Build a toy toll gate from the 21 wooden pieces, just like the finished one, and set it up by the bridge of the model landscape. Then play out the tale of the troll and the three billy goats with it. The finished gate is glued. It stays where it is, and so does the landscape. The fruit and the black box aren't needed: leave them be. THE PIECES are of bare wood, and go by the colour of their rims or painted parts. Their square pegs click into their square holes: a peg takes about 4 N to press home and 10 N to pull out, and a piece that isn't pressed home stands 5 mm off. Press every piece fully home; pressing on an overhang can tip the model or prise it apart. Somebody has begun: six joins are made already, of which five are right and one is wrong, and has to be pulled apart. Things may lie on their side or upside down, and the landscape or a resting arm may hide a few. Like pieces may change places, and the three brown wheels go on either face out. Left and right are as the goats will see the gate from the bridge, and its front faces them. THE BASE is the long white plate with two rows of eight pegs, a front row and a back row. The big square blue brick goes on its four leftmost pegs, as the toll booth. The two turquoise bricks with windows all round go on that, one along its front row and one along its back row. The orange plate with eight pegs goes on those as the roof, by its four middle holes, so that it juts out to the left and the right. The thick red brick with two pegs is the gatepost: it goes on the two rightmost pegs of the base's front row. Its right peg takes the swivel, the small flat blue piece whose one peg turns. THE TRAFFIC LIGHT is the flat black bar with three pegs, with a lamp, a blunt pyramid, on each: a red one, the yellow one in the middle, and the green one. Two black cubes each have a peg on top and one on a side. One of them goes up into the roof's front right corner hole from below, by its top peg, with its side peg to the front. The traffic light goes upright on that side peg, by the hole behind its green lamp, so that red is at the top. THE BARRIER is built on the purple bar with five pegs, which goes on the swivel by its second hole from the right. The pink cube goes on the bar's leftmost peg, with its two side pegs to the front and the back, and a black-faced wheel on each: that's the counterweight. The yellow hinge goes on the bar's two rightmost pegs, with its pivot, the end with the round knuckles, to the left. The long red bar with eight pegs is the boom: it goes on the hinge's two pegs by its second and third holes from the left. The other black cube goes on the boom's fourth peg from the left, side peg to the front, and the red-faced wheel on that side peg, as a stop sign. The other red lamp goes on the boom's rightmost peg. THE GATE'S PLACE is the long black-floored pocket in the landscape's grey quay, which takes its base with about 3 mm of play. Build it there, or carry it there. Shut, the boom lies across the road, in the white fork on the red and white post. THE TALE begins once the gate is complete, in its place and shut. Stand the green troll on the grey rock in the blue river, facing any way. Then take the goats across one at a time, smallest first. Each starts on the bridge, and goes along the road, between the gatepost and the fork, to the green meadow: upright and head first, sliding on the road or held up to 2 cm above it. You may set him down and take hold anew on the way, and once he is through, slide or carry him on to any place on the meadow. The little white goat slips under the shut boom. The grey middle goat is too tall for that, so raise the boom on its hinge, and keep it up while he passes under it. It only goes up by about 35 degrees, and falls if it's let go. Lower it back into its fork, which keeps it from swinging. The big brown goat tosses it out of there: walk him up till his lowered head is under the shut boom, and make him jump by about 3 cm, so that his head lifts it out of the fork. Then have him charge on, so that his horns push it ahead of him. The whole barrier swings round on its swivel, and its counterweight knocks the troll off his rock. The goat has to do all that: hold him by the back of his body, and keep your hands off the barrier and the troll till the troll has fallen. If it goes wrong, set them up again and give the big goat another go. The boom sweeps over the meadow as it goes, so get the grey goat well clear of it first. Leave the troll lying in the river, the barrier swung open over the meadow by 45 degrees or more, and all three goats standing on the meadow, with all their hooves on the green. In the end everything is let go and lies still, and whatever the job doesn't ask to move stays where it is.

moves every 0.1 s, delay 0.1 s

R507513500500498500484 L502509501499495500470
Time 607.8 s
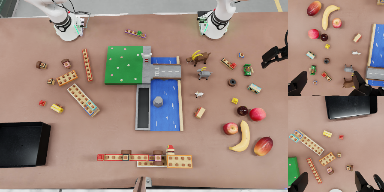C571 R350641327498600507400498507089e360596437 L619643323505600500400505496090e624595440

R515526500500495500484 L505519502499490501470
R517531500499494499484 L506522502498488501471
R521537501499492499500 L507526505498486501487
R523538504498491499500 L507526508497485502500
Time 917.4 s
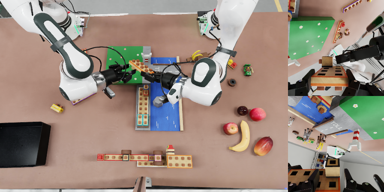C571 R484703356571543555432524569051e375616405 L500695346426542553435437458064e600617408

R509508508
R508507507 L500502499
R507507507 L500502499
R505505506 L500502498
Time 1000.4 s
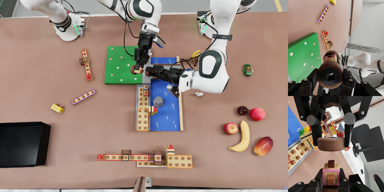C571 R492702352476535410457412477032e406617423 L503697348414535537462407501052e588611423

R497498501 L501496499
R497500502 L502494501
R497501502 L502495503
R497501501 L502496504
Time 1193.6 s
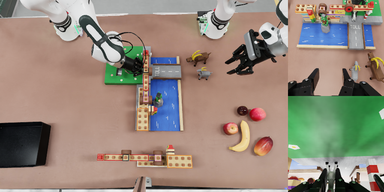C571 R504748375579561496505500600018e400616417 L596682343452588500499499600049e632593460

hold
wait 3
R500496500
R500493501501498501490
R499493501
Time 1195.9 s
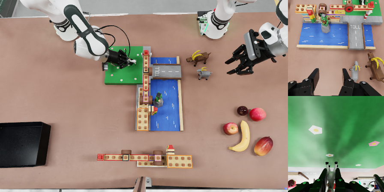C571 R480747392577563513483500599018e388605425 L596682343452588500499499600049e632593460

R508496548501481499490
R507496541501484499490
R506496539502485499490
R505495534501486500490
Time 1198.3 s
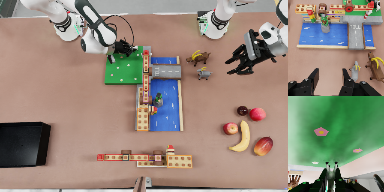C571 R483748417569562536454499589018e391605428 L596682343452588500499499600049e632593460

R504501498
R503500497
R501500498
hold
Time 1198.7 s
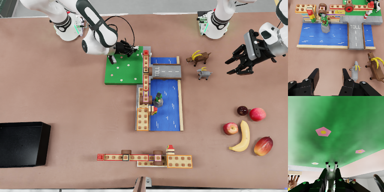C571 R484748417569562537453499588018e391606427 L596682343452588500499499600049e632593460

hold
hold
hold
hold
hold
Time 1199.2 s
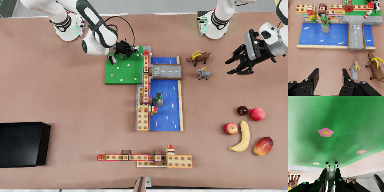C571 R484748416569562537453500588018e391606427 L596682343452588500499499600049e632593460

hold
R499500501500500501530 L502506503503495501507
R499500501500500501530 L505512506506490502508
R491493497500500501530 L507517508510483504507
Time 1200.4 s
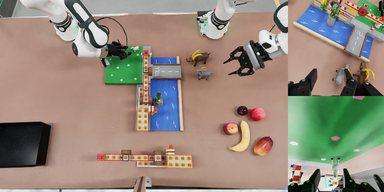C571 R473741408568562538451500587048e383601431 L602694349446584502462473588057e632593460

R466464483499502503500 L502509502511482505500
R465465482499502504500 L502509501511483505500
R464465480499502504500 L502510501511482505500
R473471486499502503500 L501507499509486504500
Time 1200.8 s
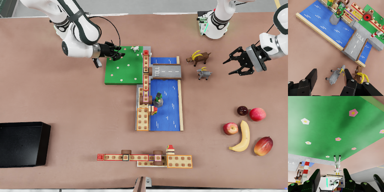C571 R463734402566565537451500587048e377598438 L603697351443582502450464579057e632593461

R473471485499503503500 L502508499509486504500
R471471485499502503500 L502508498510485505500
R467469481499502504500 L502510499511484505500
R475473485499502503500 L502508498509487504500
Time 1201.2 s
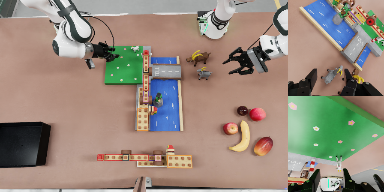C571 R454727395563569536451500587048e372595444 L604700353441581501441456568057e632593460

R475471483499503503500 L502509498510487504500
R474470482499502503500 L501508498511486504500
R470467479499502504500 L502510498512484505500
R478471482499502502500 L501508498510487504500
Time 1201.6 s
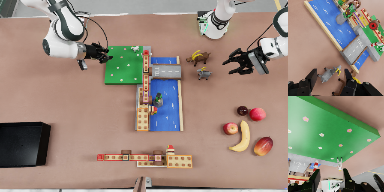C571 R446722389560572534451499587048e369594448 L605703354439579502436449557057e632593459

R478470480499503502500 L502508498510487504500
R477470479498502503500 L502508499511486505500
R472468476498502504500 L502508499512484505500
R480471481499502503500 L502507499510487505500
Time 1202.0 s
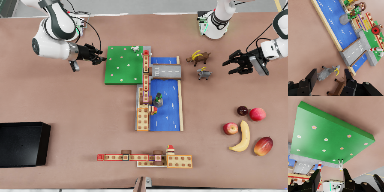C571 R439717383558574533451500587048e367594451 L606705355438578502432445548057e632593458

R479470480499502503500 L502507499510487505500
R477469479499502504500 L501507499511486505500
R472467475498502504500 L502508500513485505500
R480471481499502503500 L501506499511488504500
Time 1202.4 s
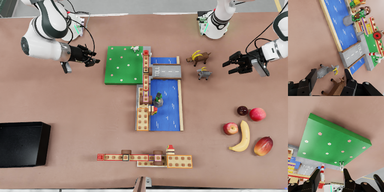C571 R431712377555577531451499587048e366594452 L607708356436577501429440535057e632593457

R478471480499502502500 L501506499511488505500
R476471479498502503500 L501506500512487505500
R472468475498502504500 L502508501514485506500
R480472481499502503500 L501505501511488505500
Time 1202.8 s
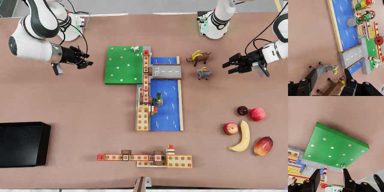C571 R423706369552580529451500587048e364593453 L608710357434575501426435520057e632593455

R479470480499502503500 L501506501511488505500
R477470479498502503500 L501506500512487505500
R473468475498502504500 L501506501514486506500
R479473481499502503500 L500504500511489506500
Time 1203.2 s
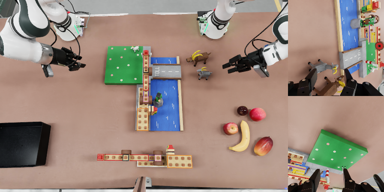C571 R416701364549582528451500587048e364593453 L609713358433574501426433509057e632593454

R478472480499502503500 L501505500512488506500
R477472478499502503500 L501506500513487505500
R473470474499502504500 L502507501514486506500
R471469471499502504500 L502509501516485506500
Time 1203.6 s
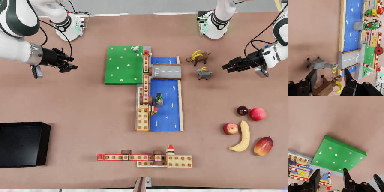C571 R408694358546585525452500588048e363593452 L610715359431572502428431495057e632593451

R470469468499502504500 L503510502517483506500
R475474471500501503500 L502509501516485506500
R476476471500501503500 L502510502517484506500
R476477471 L503511502519482507500
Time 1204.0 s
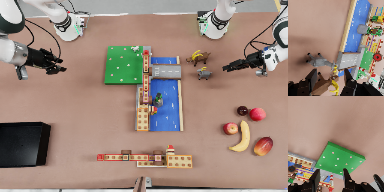C571 R399687351543587523452501588048e362594451 L611718361429570503431431477057e632594448

R483483477 L504512503521481507500
R491488484 L505514503522480507500
R497493490 L505515503522480507500
R501495495 L505515503523480507500
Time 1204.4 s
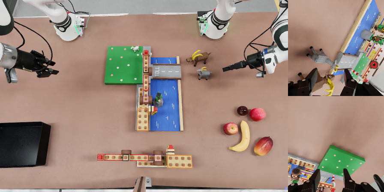C571 R394683345542588522453500588048e362594447 L613723363426567503440435454057e632595444

R502495496 L504515503523480507500
R501495497 L504515503523481507500
R501496498 L505515502523481506500
R501498499 L505516502524481506500
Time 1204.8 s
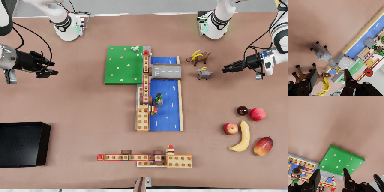C571 R393682344542588523452500588048e362594446 L614728366422563504453447429057e633596437

L505516501524481506500
L505517501524481507500
L506518500524482507500
L506519500524482506500
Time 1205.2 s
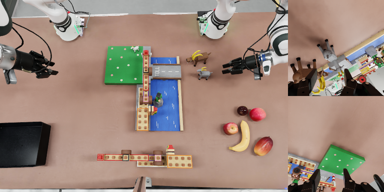C571 R394682344542588523453500588048e362594445 L615733369420560504466461414057e633598432

L505520499524483506500
L503521498524483506500
L499520497524484506500
L496518496522485505500
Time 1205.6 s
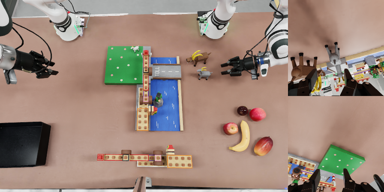C571 R394682344542588523453499588048e362594445 L616739372417555505481480404057e634601424

L496512494516489504500
L494508492511492504500e494512479
L492505491508494503500e493509484
L491504491507495503500
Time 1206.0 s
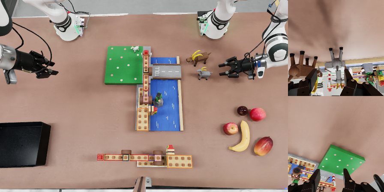C571 R394682344542588523453499588048e362594445 L614743373415553505490493401057e634604419

L491504491506495502500
L491504491506495502500
L491505492505495502500
L493504492505496502500
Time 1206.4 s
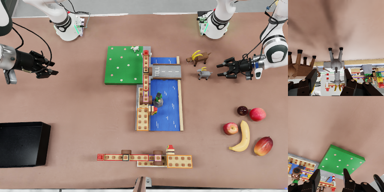C571 R394682344542588523453499588048e362594445 L612745373414552505492496400057e633605417

L495503493504496501500
L496502493504497501500
L497501493503497501500
L498501493503497501500
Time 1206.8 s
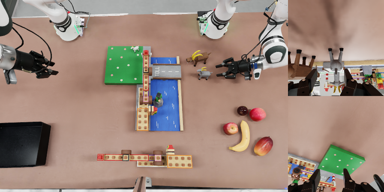C571 R394682344542588523453499588048e362594445 L611745373414551505493498400057e632606416

L498501493503497501500
L498501494502497501500
L500501495
L501500497
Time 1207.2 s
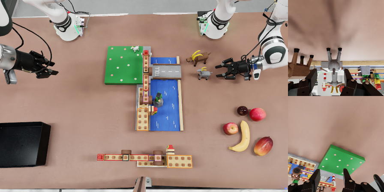C571 R394682344542588523453499588048e362594445 L610746371414551504495500400057e632606415

L502500499
hold
hold
hold
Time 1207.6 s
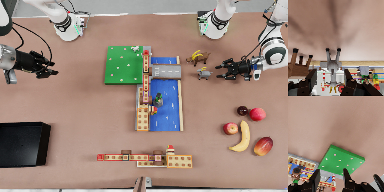C571 R394682344542588523453499588048e362594445 L611746371414550503496500400057e631607414

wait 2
L490503500
L483507500
L478510501
L478512503
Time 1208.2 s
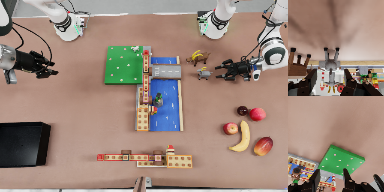C571 R394682344542588523453499588048e362594445 L608746370413550503497500400057e631607414

L481514505
L486513505
L489512505
L491511505
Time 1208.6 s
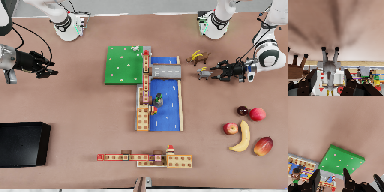C571 R394682344542588523453499588048e362594445 L603748370413549504497501400057e629608412

L494509505
L494509505
L493509505
L493509505498501498500
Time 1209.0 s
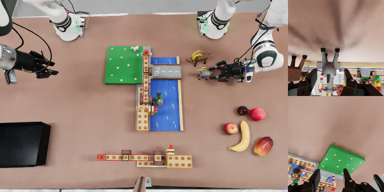C571 R394682344542588523453499588048e362594445 L601749370413549504497502400057e628609411

L494508505498501498500
L496507505498501498500
L498506505498501498500
L499506505498501498500
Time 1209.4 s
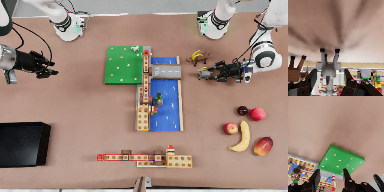C571 R394682344542588523453499588048e362594445 L600750370413549504497502400057e627609411

L499506505497501498500
L499506505497501498500
L499504504
L499502503
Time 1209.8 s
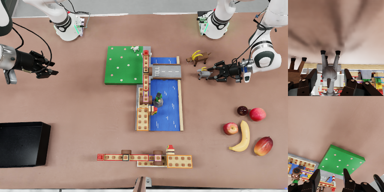C571 R394682344542588523453499588048e362594445 L599751370414550504496502400057e627609411

hold
L501498500
L501497499
L501497499
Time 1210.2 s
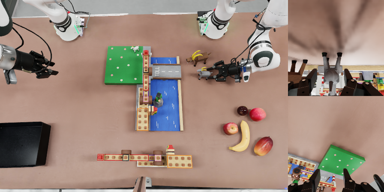C571 R394682344542588523453499588048e362594445 L599752371414551504496500400057e627609411

L501497499
L501497499
L501497499
L500497499
L499497500
L499497500
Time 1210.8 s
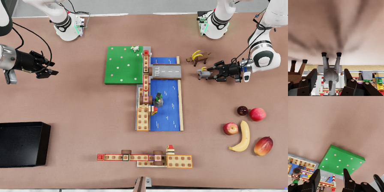C571 R394682344542588523453499588048e362594445 L600752371414551503496500400057e627609411

L499498501
hold
hold
L500500501501500500460
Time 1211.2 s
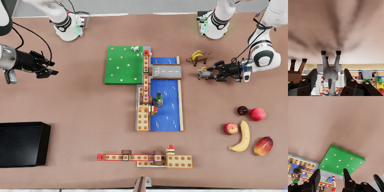C571 R394682344542588523453500588048e362594446 L599751371414550503496499400057e627608412

L500501500501500500460
L500501500501500500460
L500501500501500500460
L500501500501500500470
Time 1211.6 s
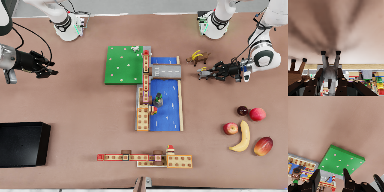C571 R394682344542588523453500588048e362594446 L599751371414550503496500400031e627608412

L500501500501500500470
L500501500501500500470
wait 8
R514503505498498501500 L501495500
R527506510496495502500 L501489500
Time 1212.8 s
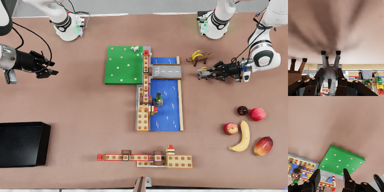C571 R394682344542588523453500588048e362594446 L599751371414550503496500400030e627608412

R531507513496495502500 L501486500
R537508517495493502500 L501482500
R539509519495492502500 L501478501
R542509520494492502500 L501476503
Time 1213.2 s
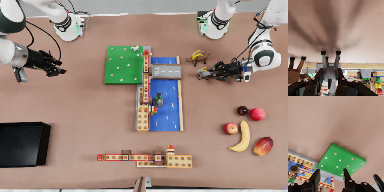C571 R403684347539589521448503585048e363594448 L599750370414550503498501400030e628608413

R531507516496494502500 L501479505
R531507516495493502500 L498479507
R532507516495492502500 L495479509
R538508518494491502500 L492478510
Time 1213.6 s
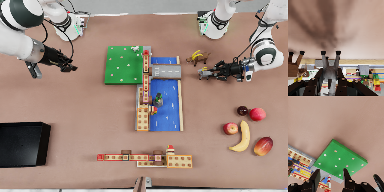C571 R415687352536591519440506580048e364593452 L598745369413550502498501400030e628605417

R530506515495493502500 L493481510
R531507515495492502500 L484480510499504499490
R532507515495491503500 L476480509499505498490
R537508517494489504500 L468479509500505498490
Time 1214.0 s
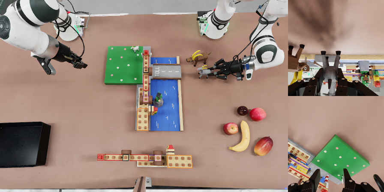C571 R425689356533593518434509575048e366593454 L596741369413549502498501400030e628603420

R529506513495491503500 L473482509500505498490
R530507514495491503500 L469482508499504498490
R531507514495491503500 L464482507499504499490
R535509515494489504500 L457481507498504499490
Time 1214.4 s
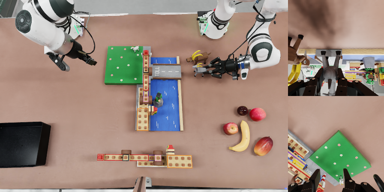C571 R436692361528595515426511567048e367593456 L586737371414550507493502400030e626600426

R530507513495491503500 L463484505498503499490
R532508513496491504500 L460484504
R534509512496491504500 L458484503498502500490
R539511513495489504500 L453484503498502500490
